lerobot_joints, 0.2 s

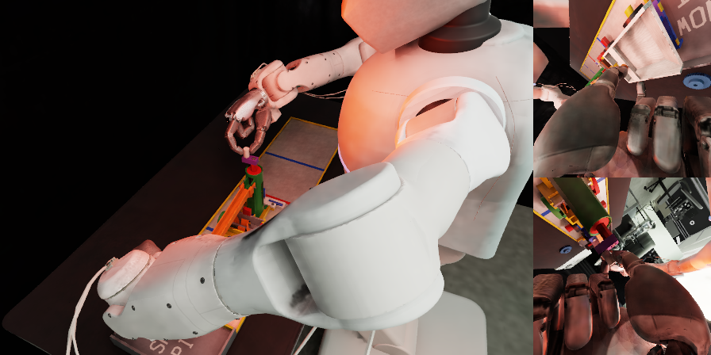R joints 56 -34 26 97 -91 16 5, 389 65 218, -34 68 -65, -89 -45 0, 13, tips -48 -82 193, -46 -103 194, -28 -77 96, -8 -81 90, 9 -89 81. L joints 146 -68 -86 86 -73 1 34, 396 383 151, -19 -38 -90, 98 -8 -18, 28, tips -52 75 195, -52 112 195, -29 79 95, -10 81 91, 9 87 82. Camera 94 682 765, 27 -68 -68, -93 -36 0
{"right_j1.pos": 56.2, "right_j2.pos": -33.7, "right_j3.pos": 25.7, "right_j4.pos": 96.6, "right_j5.pos": -91.2, "right_j6.pos": 15.8, "right_j7.pos": 5.2, "right_grip.pos": 13, "right_thumb_x.pos": -48.1, "right_thumb_y.pos": -82.4, "right_thumb_z.pos": 193.3, "right_index_x.pos": -46.0, "right_index_y.pos": -102.5, "right_index_z.pos": 194.1, "right_middle_x.pos": -28.0, "right_middle_y.pos": -76.6, "right_middle_z.pos": 96.3, "right_ring_x.pos": -8.0, "right_ring_y.pos": -81.2, "right_ring_z.pos": 89.5, "right_little_x.pos": 9.5, "right_little_y.pos": -88.5, "right_little_z.pos": 80.6, "left_j1.pos": 145.5, "left_j2.pos": -68.0, "left_j3.pos": -85.9, "left_j4.pos": 85.6, "left_j5.pos": -72.9, "left_j6.pos": 0.5, "left_j7.pos": 33.8, "left_grip.pos": 28, "left_thumb_x.pos": -52.3, "left_thumb_y.pos": 75.0, "left_thumb_z.pos": 194.7, "left_index_x.pos": -51.6, "left_index_y.pos": 112.5, "left_index_z.pos": 195.5, "left_middle_x.pos": -28.7, "left_middle_y.pos": 78.6, "left_middle_z.pos": 95.2, "left_ring_x.pos": -9.9, "left_ring_y.pos": 81.1, "left_ring_z.pos": 91.5, "left_little_x.pos": 8.7, "left_little_y.pos": 87.4, "left_little_z.pos": 81.7}

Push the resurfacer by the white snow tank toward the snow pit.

{"right_j1.pos": 55.4, "right_j2.pos": -36.1, "right_j3.pos": 26.1, "right_j4.pos": 98.4, "right_j5.pos": -91.0, "right_j6.pos": 15.7, "right_j7.pos": 5.7, "right_grip.pos": 0, "right_thumb_x.pos": -48.1, "right_thumb_y.pos": -82.4, "right_thumb_z.pos": 193.3, "right_index_x.pos": -46.0, "right_index_y.pos": -102.5, "right_index_z.pos": 194.1, "right_middle_x.pos": -28.1, "right_middle_y.pos": -76.6, "right_middle_z.pos": 96.3, "right_ring_x.pos": -8.0, "right_ring_y.pos": -81.2, "right_ring_z.pos": 89.5, "right_little_x.pos": 9.5, "right_little_y.pos": -88.5, "right_little_z.pos": 80.6, "left_j1.pos": 145.5, "left_j2.pos": -68.0, "left_j3.pos": -85.9, "left_j4.pos": 85.6, "left_j5.pos": -72.9, "left_j6.pos": 0.5, "left_j7.pos": 33.8, "left_grip.pos": 29, "left_thumb_x.pos": -52.4, "left_thumb_y.pos": 74.9, "left_thumb_z.pos": 194.7, "left_index_x.pos": -51.6, "left_index_y.pos": 112.5, "left_index_z.pos": 195.5, "left_middle_x.pos": -28.7, "left_middle_y.pos": 78.6, "left_middle_z.pos": 95.2, "left_ring_x.pos": -9.8, "left_ring_y.pos": 81.0, "left_ring_z.pos": 91.6, "left_little_x.pos": 8.6, "left_little_y.pos": 87.5, "left_little_z.pos": 81.6}
